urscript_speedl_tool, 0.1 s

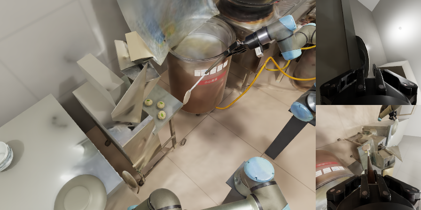R 275 845 887, -82 57 8, -55 -73 -40, 24. L -389 1125 152, -70 -64 33, 57 -77 -28, 30. Camera 1899, -10 82 56, 99 12 0

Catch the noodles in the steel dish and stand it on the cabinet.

speedl(in_tool([0.000, 0.000, 0.000, 0.00, 0.00, 0.00]), a=5) # right
rq_move(254) # right
speedl(in_tool([0.003, -0.001, 0.051, 0.00, 0.00, 0.00]), a=5) # left
rq_move(167) # left
